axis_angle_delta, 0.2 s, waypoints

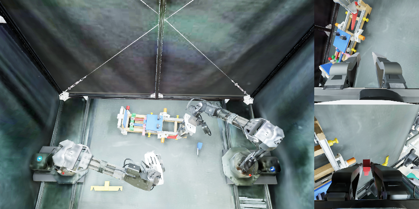R 132 -115 141, -50 45 -74, -81 6 59, 13. L 1 -15 198, 59 -19 -78, -79 -32 -52, 24. Camera -215 28 1236, 44 -2 -90, 1 -100 3

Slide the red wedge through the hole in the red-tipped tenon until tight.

right position: 2.3 -2.7 -0.8; rotation: 0.32 -0.91 -0.28 7.4; gripper: 0.0
left rotation: 0.81 -0.57 -0.14 0.1; gripper: 2.5
